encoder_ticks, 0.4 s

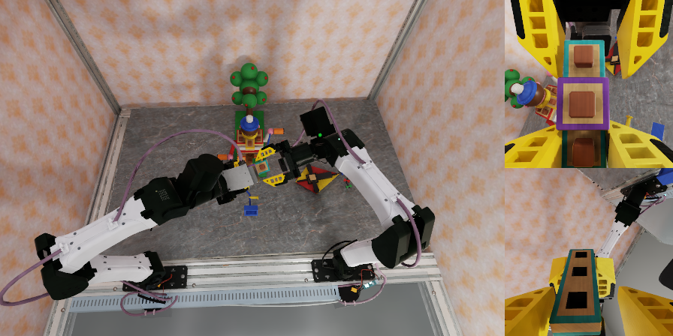R joints 23 79 79 -55 -69 96, 207 -46 319, -19 94 -29, -82 -31 -48, 53. L joints -58 66 71 -37 -11 28, 199 12 308, 57 -64 -52, -81 -33 -48, 31. Camera -175 4 956, 52 -3 -85, -5 -100 0
2314,2946,2946,1423,1264,3143,53,1388,2801,2853,1632,1922,2363,31

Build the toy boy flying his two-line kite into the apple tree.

2344,2942,2923,1508,1307,3210,53,1388,2801,2853,1632,1922,2363,0
